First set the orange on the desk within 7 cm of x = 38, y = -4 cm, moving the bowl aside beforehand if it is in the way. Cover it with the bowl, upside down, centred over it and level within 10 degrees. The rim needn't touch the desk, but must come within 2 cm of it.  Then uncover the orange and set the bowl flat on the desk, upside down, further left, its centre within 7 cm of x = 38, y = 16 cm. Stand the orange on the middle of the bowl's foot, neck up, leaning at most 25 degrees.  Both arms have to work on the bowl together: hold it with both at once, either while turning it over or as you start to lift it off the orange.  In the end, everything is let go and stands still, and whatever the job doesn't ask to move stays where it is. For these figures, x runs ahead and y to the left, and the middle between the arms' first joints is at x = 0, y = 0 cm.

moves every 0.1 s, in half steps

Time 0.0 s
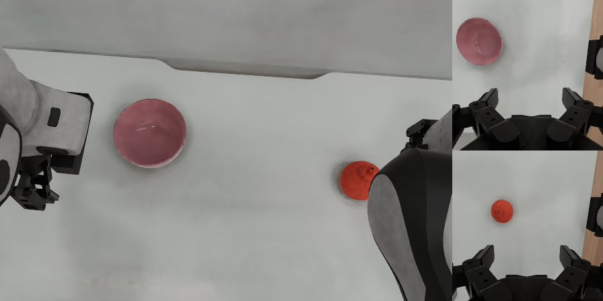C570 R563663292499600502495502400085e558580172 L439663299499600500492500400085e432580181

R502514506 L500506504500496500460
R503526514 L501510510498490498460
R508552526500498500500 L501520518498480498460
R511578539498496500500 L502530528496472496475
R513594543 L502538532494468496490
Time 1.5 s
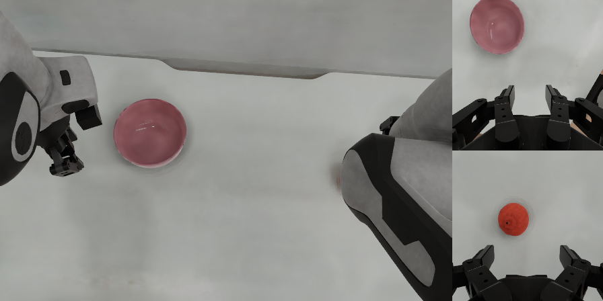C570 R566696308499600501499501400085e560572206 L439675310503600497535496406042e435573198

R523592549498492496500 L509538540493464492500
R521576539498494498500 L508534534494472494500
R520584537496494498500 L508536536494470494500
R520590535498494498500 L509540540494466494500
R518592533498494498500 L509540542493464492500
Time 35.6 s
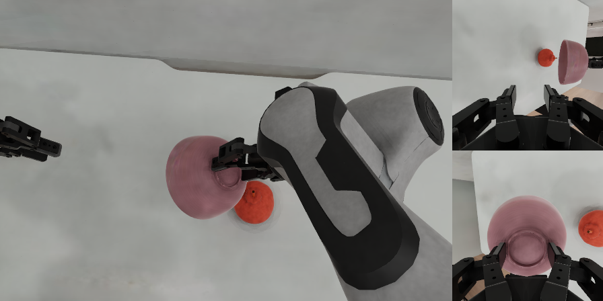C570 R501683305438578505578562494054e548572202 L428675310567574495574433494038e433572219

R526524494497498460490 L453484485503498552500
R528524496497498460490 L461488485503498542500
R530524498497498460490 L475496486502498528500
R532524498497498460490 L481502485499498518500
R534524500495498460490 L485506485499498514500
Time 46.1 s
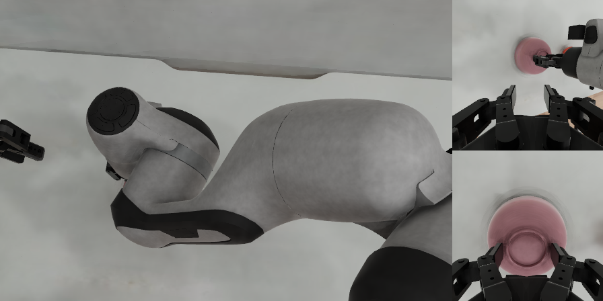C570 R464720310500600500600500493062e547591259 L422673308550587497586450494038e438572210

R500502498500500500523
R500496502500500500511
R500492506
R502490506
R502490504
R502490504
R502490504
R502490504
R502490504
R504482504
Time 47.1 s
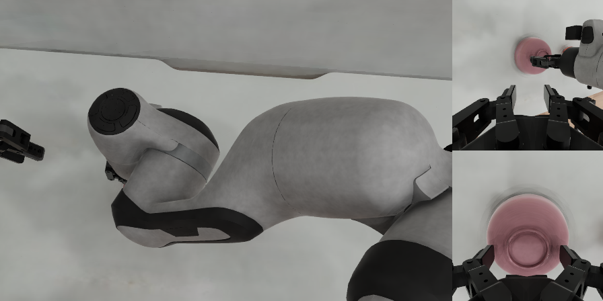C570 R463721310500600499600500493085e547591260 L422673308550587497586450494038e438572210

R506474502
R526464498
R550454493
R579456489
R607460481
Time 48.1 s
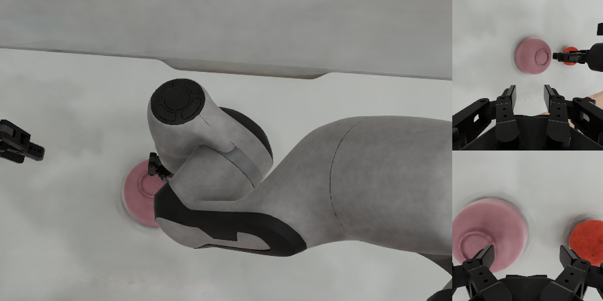C570 R484717310498600498600502493085e555583250 L422673308550587497586450494038e438572210

R596488470504500496500
R598490470
R606492471
R592492474504498494500
R591498476506498494500
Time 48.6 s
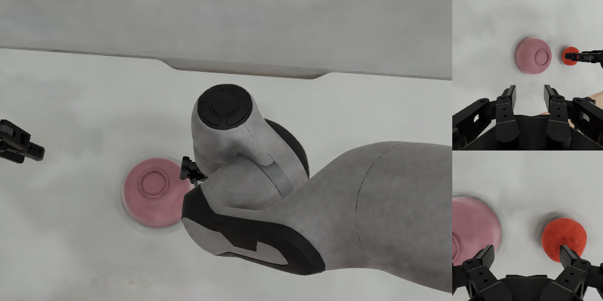C570 R497717308497600498600503493085e557579242 L422673308550587497586450494038e438572210

R579502475504498494500
R573506475504498494500
R569506477504500494500
R561504478
R555502480
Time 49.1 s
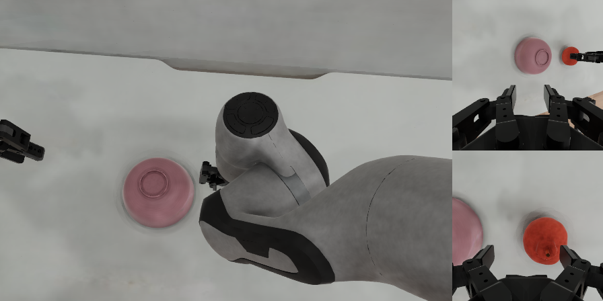C570 R506718307498600499600502493085e557577238 L422673308550587497586450494038e438572210

R551502483
R549502483
R547504483
R547506485
R545504485
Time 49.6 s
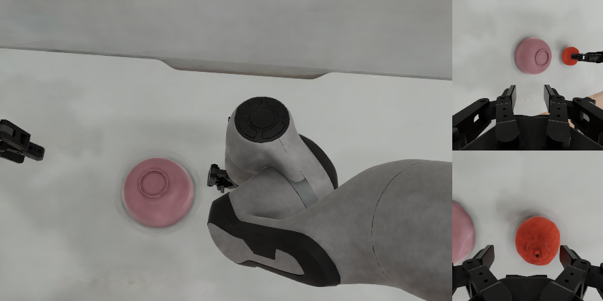C570 R509720306498600499600502492085e557577238 L422673308550587497586450494038e438572210

R541502487
R535498488
R531496488
R531496488
R531496488
R531496488
R531496488
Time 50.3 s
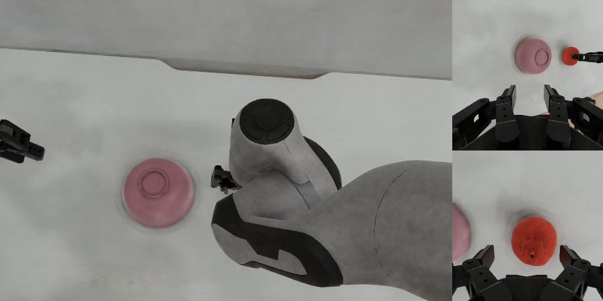C570 R511721306498600499600502493085e557577237 L422673308550587497586450494038e438572210

R527496490
R520494493
R510492497
R502494498
R498496500
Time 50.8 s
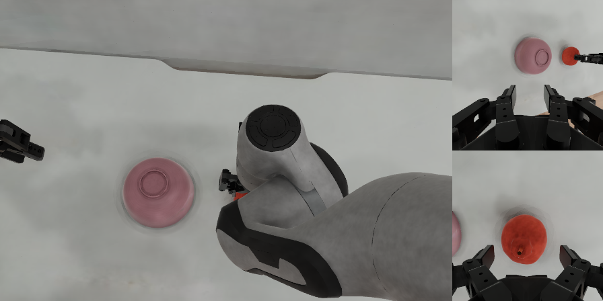C570 R515720305501600500600499493085e556576235 L422673308550587497586450494038e438572210

R496496498
R494498498
R494498498
R494498498
R494498498
R494496500
R494496500
R496498500
R496498500
R496498500
R494514500
R492530501
R490546501
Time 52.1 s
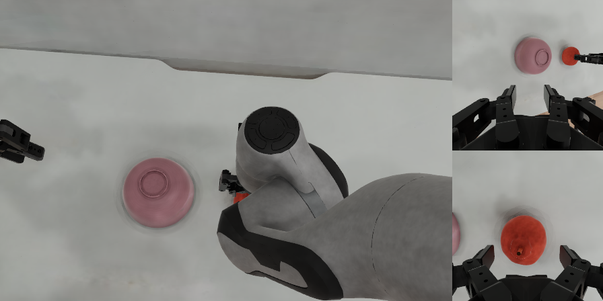C570 R515721305502600502600498494085e556576235 L422673308550587497586450494038e438572210

R488558499
R484562497494502506500
R482560497492502507500
R484552501492504507500
R484544505494504504500
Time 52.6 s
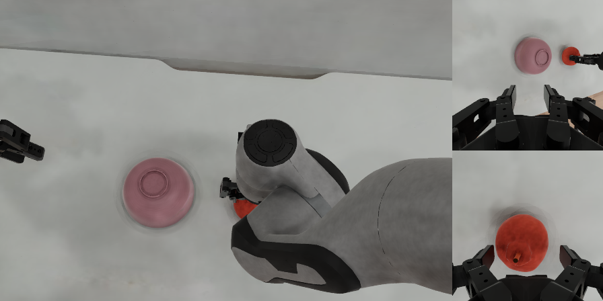C570 R515727304502600502600498494085e558578241 L422673308550587497586450494038e438572210

R485540509496504504500
R485538511
R485538511
R487538509
R487534509
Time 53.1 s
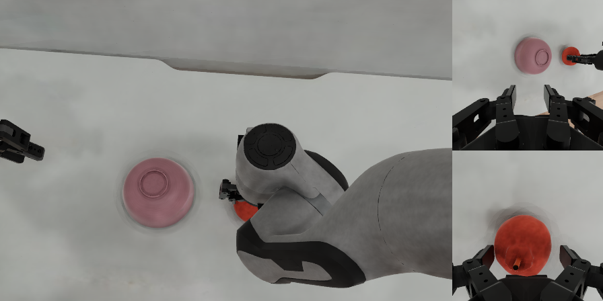C570 R515730304501600502600499494085e559580245 L422673308550587497586450494038e438572210

R487530509
R489526511
R489524511
R489522511
R489522511
R489522509
R489522509
R491522509
R491522509
R491522509
R491522509
R491522509
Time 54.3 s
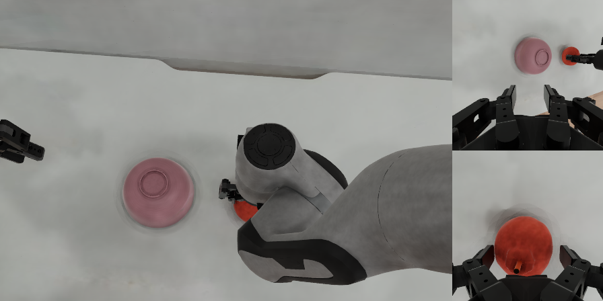C570 R515731304501600502600499493085e559581246 L422673308550587497586450494038e438572210

R490522507
R490520503
R492516499
R496508498
hold
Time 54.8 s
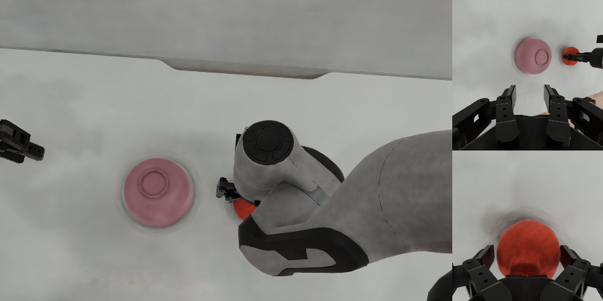C570 R513734305499600500600501492085e561584251 L422673308550587497586450494038e438572210

R502496500
R504494500
R504494498
R504494498
R504494498
R504494498
R504494498
R504494498
R504494498500498498460
R504494498500498498460
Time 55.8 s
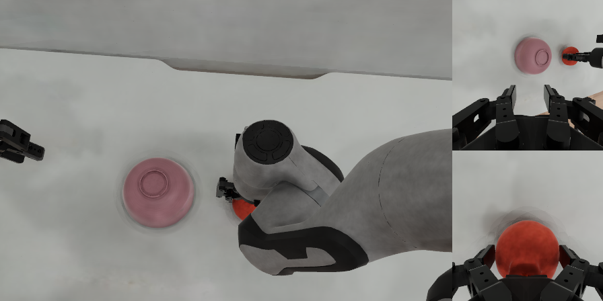C570 R513734305499600500600501492078e561584251 L422673308550587497586450494038e438572210

R504494498500498498460
R504494498500498498460
R504494498500498498460
R504494498500498498460
R506494498
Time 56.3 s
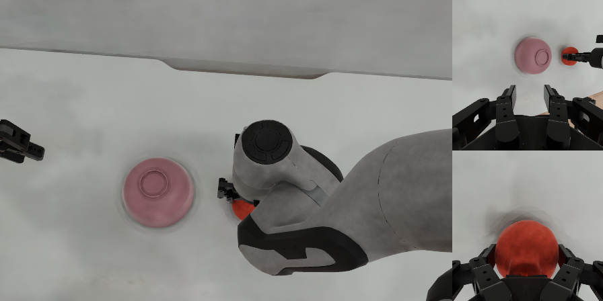C570 R513734305499600500600501492075e561584251 L422673308550587497586450494038e438572210

R506494500
R506496500
R506496500
R504482502
R502470502
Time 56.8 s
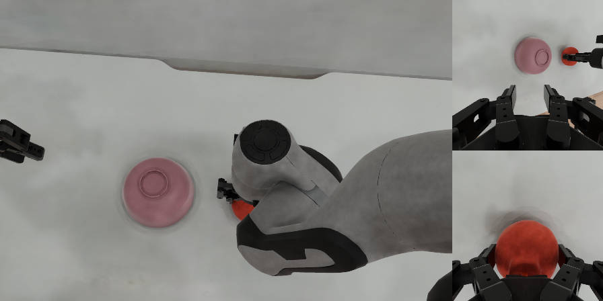C570 R512734305500600499600500493075e560583250 L422673308550587497586450494038e438572210

R492434503
R482406503
R458388507
R442382508506500496490
R420388509506500494490
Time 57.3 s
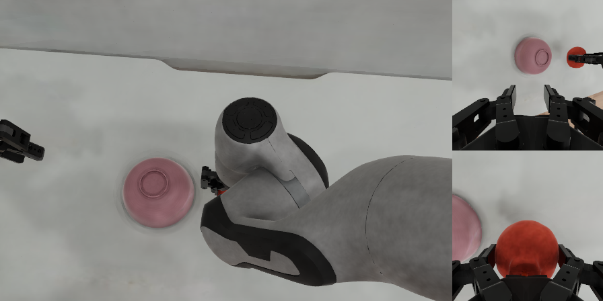C570 R504718306499600499600501493075e556577239 L422673308550587497586450494038e438572210

R406398510
R403422512
R403446512
R407466512496506504490
R407486512496504506490
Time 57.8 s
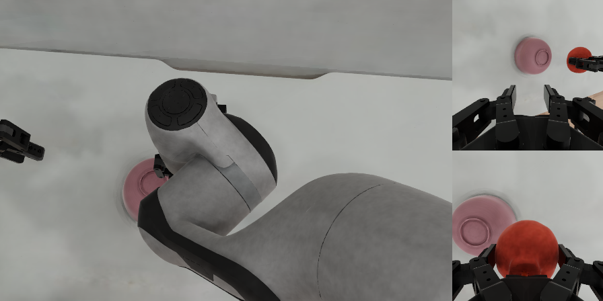C570 R487703307503600503600497495075e550576232 L422673308550587497586450494038e438572210

R401502515494504506490
R395514517493504509490
R419522513491504509490
R425532513488504507490
R433538514490504505490
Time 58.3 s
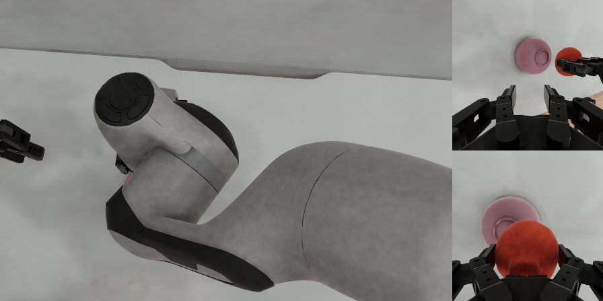C570 R472702308502600503600498495075e550579241 L422673308550587497586450494038e438572210

R435540516492504505490
R447534512494504504490
R463540510494502504490
R477544510494502504490
R485544509496504502490
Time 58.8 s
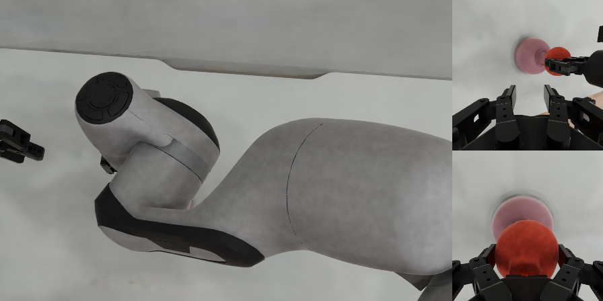C570 R466706309502600502600498495075e549583249 L422673308550587497586450494038e438572210

R485544509496504502490
R483542509496504504490
R483536509496502504490
R483534509498502506490
R485536509498504506490
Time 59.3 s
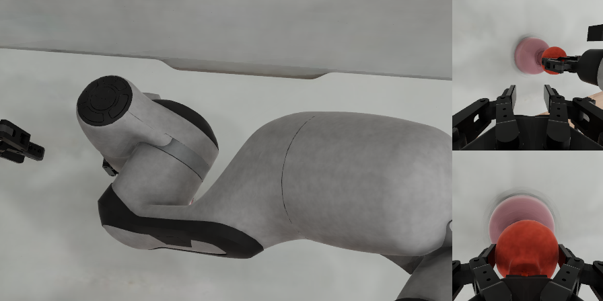C570 R466710309503600501600497495075e548585252 L422673308550587497586450494038e438572210

R485536509498504506490
R482532507498504506490
R482528507498504506490
R483524509498502506490
R483520509498502506490
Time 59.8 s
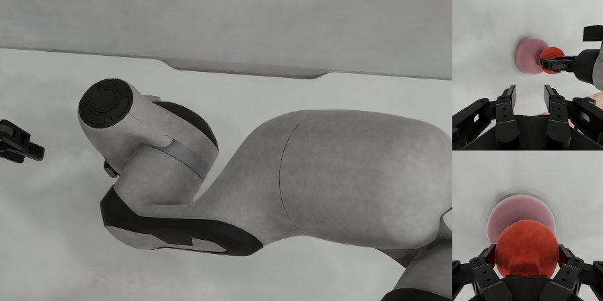C570 R466712309503600500600497494075e548586254 L422673308550587497586450494038e438572210

R483520509498502506490
R485520509498502506490
R485520509498502506490
R485520509498502506490
R485520509498502506490
R484520507498502506490
R486520507498502506490
R490516505
R492510503
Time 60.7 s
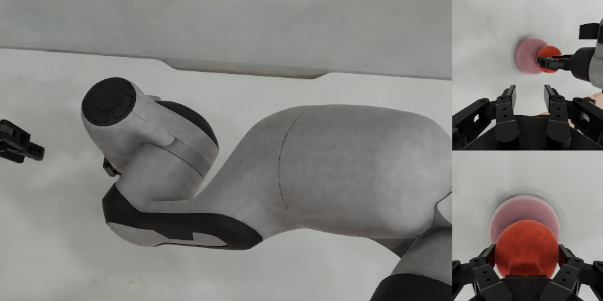C570 R465714310501600499600499494075e548587255 L422673308550587497586450494038e438572210

R494504502
R494502502
R494502502
R494502502
R496502502
R496502502
R496504502
R496504502
R498504502
R498504502
R498504502
R496504502
R496504502500502502514
R498502500500502500510
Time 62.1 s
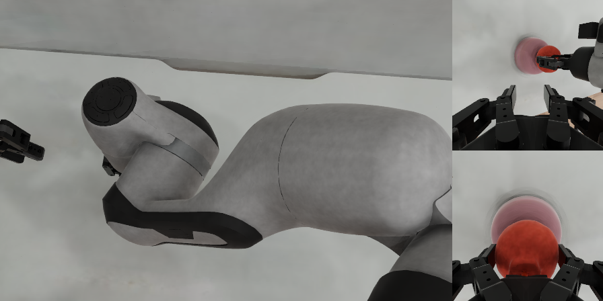C570 R464714310500600500600500494077e548588256 L422673308550587497586450494038e438572210

R498502500500502500510
R498502500500500500506
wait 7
R500494500
R500488500
R500468500
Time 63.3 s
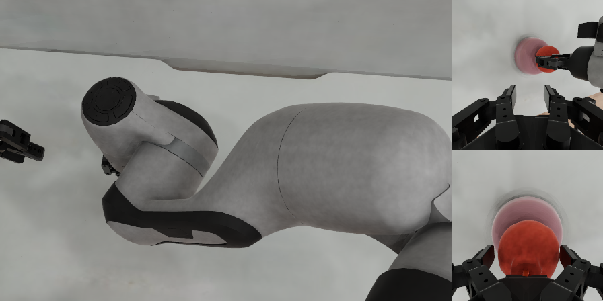C570 R464714310500600500600500494085e547588256 L422673308550587497586450494038e438572210

R500450498
R506420496
R517394491
R545376487
R571368483
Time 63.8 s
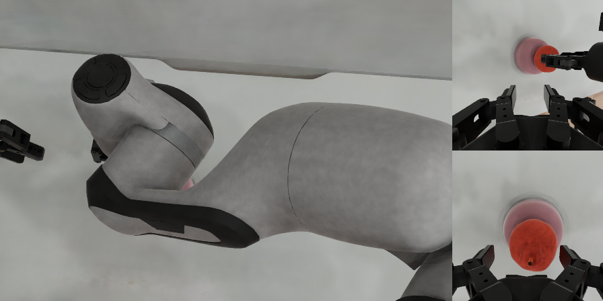C570 R462702312497600499600503492085e549584250 L422673308550587497586450494038e438572210

R595380480502498494500
R612396473503498492500
R608430469503498490500
R594454466503498488500
R566480466503500490500
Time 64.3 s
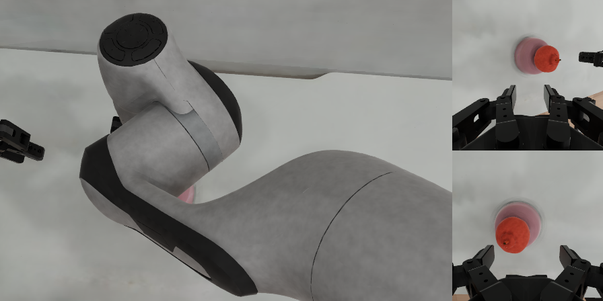C570 R474684313497600500600503493085e548575230 L422673308550587497586450494038e438572210

R542494467501500492500
R530504470500498494500
R524506472
R520506475
R521504477
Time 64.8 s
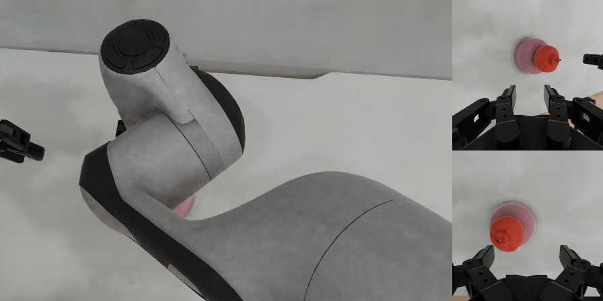C570 R476684312499600501600501493085e547574226 L422673308550587497586450494038e438572210

R521504477
R521504477
R521502477
R519502477
R521502477
R521502477
R521502477
R521502479
R521502479
R519500481
R515498483
R513496483
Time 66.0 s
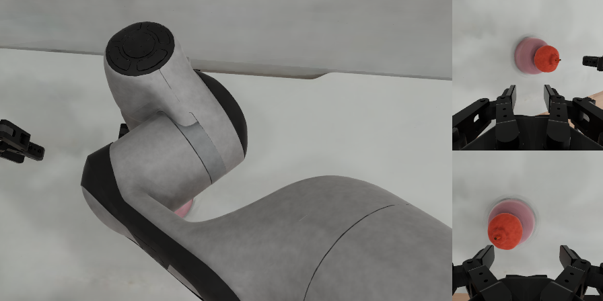C570 R477685311498600500600502493085e547574225 L422673308550587497586450494038e438572210

R513496487
R511496489
R509496491
R509498491
R509498491
R509498491
R507498491
R507498491
R507498491
R507496491
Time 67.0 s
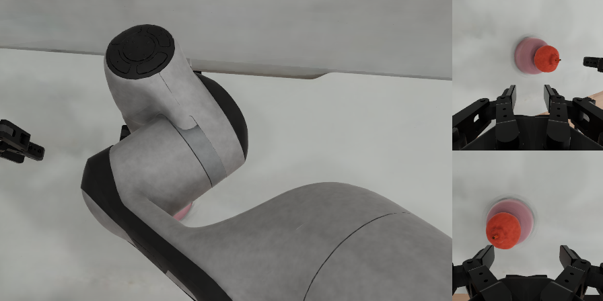C570 R478685310499600500600501493085e546574224 L422673308550587497586450494038e438572210

R507496491
R507496491
R507498491
R508498493
R506498494
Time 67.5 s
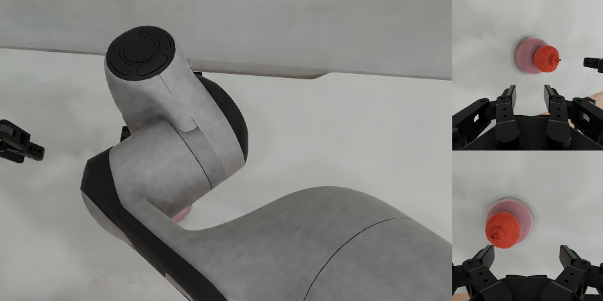C570 R478685310499600500600501494085e546574223 L422673308550587497586450494038e438572210

R506498494
R506498494
R506498494
R506498494
R506496494
R506496496
R504496498
hold
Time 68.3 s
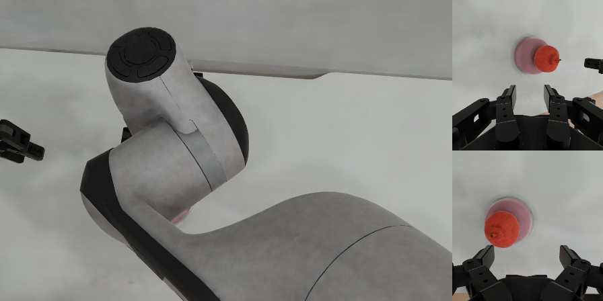C570 R479684309500600501600500494085e546574222 L422673308550587497586450494038e438572210

hold
hold
hold
hold
hold
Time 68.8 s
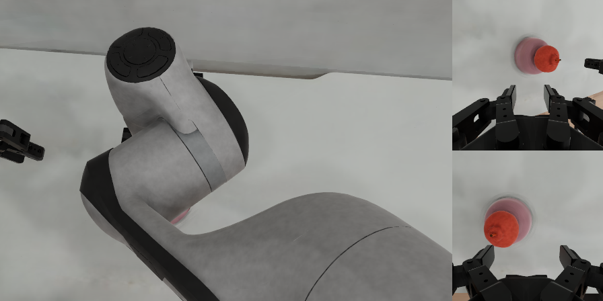C570 R479684309500600500600500494085e546574222 L422673308550587497586450494038e438572210

hold
hold
hold
hold
hold
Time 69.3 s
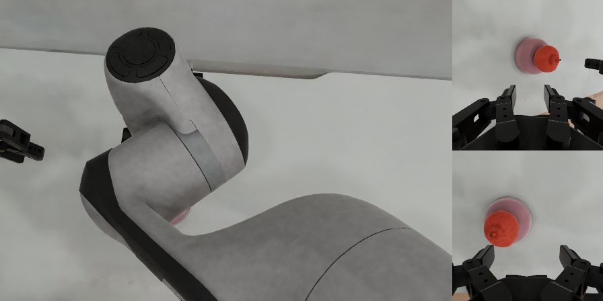C570 R479684309500600500600500494085e545574222 L422673308550587497586450494038e438572210

hold
hold
hold
hold
hold
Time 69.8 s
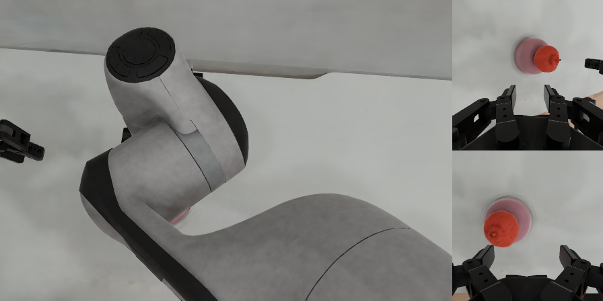C570 R479684309500600500600500494085e545574222 L422673308550587497586450494038e438572210

done
